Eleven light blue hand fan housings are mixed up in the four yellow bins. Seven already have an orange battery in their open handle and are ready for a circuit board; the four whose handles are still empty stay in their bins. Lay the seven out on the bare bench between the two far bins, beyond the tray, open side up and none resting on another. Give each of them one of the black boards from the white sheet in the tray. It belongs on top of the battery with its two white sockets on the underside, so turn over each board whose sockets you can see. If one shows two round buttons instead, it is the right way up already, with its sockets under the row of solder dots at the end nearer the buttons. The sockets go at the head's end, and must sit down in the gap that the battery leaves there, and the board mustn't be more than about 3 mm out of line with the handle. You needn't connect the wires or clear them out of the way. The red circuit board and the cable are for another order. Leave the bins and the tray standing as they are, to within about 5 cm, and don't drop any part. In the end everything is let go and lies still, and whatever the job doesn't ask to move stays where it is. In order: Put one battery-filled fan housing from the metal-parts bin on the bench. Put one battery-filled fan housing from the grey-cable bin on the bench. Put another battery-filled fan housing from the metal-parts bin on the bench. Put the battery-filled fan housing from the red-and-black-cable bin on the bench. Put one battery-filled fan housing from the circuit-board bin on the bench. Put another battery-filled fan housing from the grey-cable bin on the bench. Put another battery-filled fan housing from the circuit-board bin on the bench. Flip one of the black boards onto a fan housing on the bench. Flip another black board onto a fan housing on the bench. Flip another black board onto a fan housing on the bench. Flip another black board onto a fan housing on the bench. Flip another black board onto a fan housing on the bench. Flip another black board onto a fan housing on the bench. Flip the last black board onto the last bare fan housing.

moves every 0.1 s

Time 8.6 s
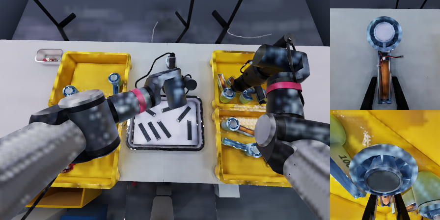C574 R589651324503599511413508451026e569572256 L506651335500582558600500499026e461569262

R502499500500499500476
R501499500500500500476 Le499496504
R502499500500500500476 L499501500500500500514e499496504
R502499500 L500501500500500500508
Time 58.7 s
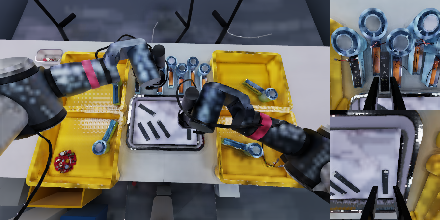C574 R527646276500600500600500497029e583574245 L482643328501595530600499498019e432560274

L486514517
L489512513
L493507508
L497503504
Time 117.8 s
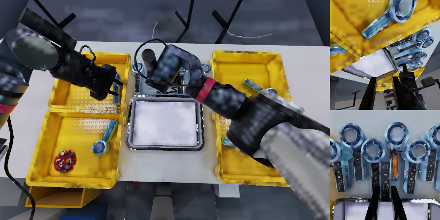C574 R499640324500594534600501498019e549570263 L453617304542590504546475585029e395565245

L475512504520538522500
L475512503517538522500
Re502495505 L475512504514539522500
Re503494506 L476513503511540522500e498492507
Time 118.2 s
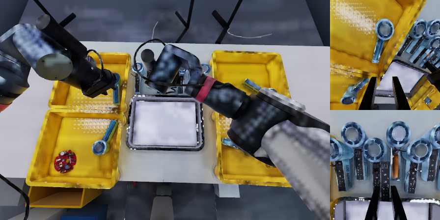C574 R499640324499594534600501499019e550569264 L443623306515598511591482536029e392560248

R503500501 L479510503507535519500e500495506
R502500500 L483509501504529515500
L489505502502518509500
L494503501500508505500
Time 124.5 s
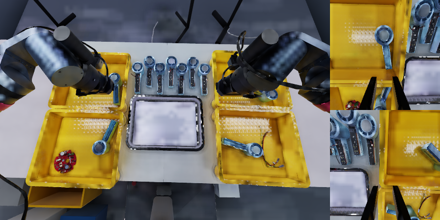C574 R561626305500599515600500499028e602553247 L436626307500599513600500499029e392558251

hold
hold
hold
hold
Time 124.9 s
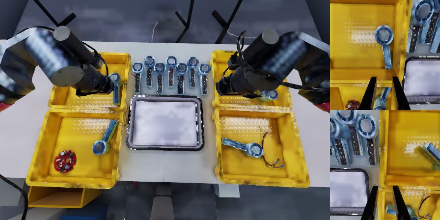C574 R561626305500599515600500499028e602553247 L436626307500599513600500499029e392558251

done
